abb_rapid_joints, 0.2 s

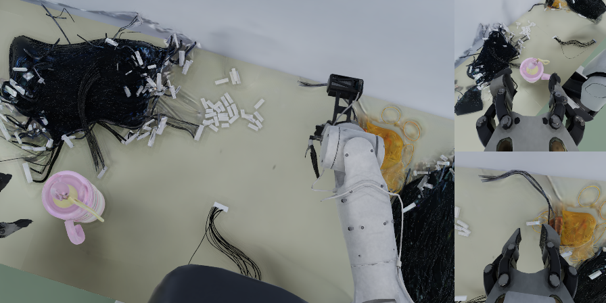R joints -47 -79 55 -69 -66 21 71, 548 -133 39, 40 5 -91, 12 -99 0, 38. L joints 173 -55 -159 -127 41 -57 1, 197 384 279, 59 -58 -56, -70 -71 0, 69. Camera 189 5 1282, 19 6 -98, 29 -96 0
T_ROB_R: MoveAbsJ [-47.0,-79.0,55.3,-69.2,-66.2,21.2,70.8], vmax, fine, tool0;
T_ROB_R: g_MoveTo 38.5;
T_ROB_L: MoveAbsJ [173.0,-54.9,-159.4,-126.9,41.5,-57.2,0.9], vmax, fine, tool0;
T_ROB_L: g_MoveTo 69.0;

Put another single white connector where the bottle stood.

T_ROB_R: MoveAbsJ [-46.9,-78.7,55.5,-69.3,-66.2,21.5,71.2], vmax, fine, tool0;
T_ROB_L: g_MoveTo 70.2;
